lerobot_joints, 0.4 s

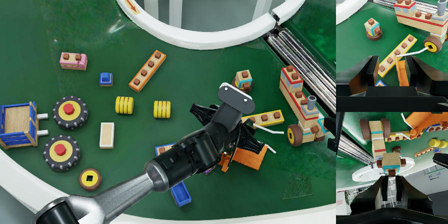R joints -12 102 -79 56 55 -63, 454 -234 181, 57 57 -60, -53 81 26, 13. L joints -44 116 -97 24 34 -35, 442 -48 138, 67 -31 -67, -41 -91 1, 38. Camera 10 22 1019, 42 9 -90, 20 -98 0
{"right_j1.pos": -12.0, "right_j2.pos": 101.6, "right_j3.pos": -78.8, "right_j4.pos": 56.0, "right_j5.pos": 54.8, "right_j6.pos": -63.3, "right_grip.pos": 18, "left_j1.pos": -44.2, "left_j2.pos": 116.2, "left_j3.pos": -96.7, "left_j4.pos": 23.8, "left_j5.pos": 34.0, "left_j6.pos": -34.5, "left_grip.pos": 54}

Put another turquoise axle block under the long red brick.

{"right_j1.pos": -4.0, "right_j2.pos": 100.3, "right_j3.pos": -79.5, "right_j4.pos": 65.7, "right_j5.pos": 56.4, "right_j6.pos": -59.5, "right_grip.pos": 0, "left_j1.pos": -40.6, "left_j2.pos": 105.8, "left_j3.pos": -74.2, "left_j4.pos": 34.8, "left_j5.pos": 0.3, "left_j6.pos": -28.2, "left_grip.pos": 82}
